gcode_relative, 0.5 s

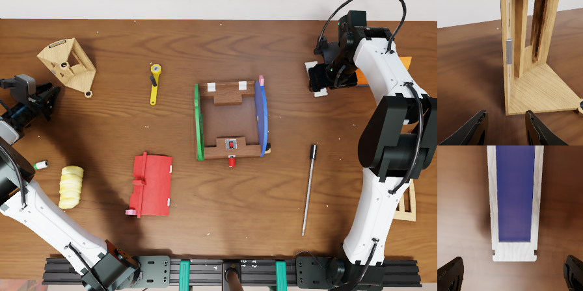R 501 -266 39, 16 3 -99, 17 -99 0, 72. L 489 518 35, 86 -43 -28, -44 -90 3, 28. Camera 63 34 786, 32 0 -95, 1 -100 0

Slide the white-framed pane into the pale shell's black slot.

T1 G91 G1 X0.0 Y0.0 Z0.0 A0.0 B0.0 C0.0 S72.4
T2 G91 G1 X7.3 Y-0.9 Z-1.8 A-0.4 B0.1 C-2.8 S26.7
